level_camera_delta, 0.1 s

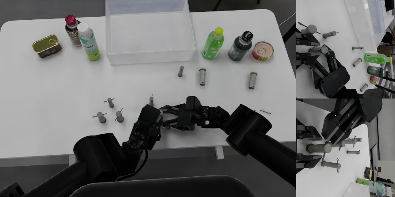R 47 823 263, -89 42 15, 17 0 99, 36. L 26 783 239, 37 63 68, 88 0 -47, 16. Camera 846, 0 93 38, 100 0 0

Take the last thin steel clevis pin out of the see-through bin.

R501498502500500501501 L500500500500500500501
